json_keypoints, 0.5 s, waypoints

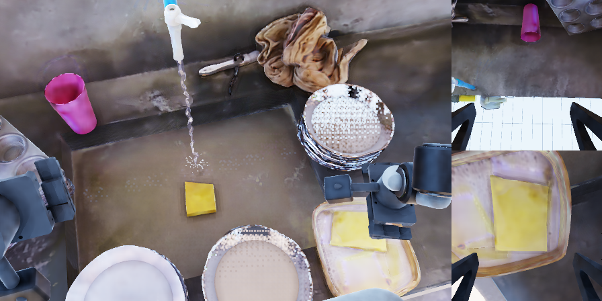R 219 -260 220, 1 -1 -100, 95 -30 1, 89. L 275 258 495, 79 0 -62, -3 100 -3, 89. Camera 22 70 906, 49 -12 -86, -24 -97 0
{"right": {"points": [217.6, -258.7, 339.6, 166.8, -243.1, 219.0, 270.5, -276.2, 220.2]}, "left": {"points": [180.6, 257.5, 568.6, 273.5, 312.5, 493.0, 276.5, 203.4, 496.1]}}

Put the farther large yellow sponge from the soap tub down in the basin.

{"right": {"points": [212.4, -251.6, 257.7, 159.1, -233.9, 138.4, 262.8, -268.7, 137.1]}, "left": {"points": [180.6, 257.5, 568.6, 273.5, 312.9, 492.9, 276.5, 203.1, 496.2]}}
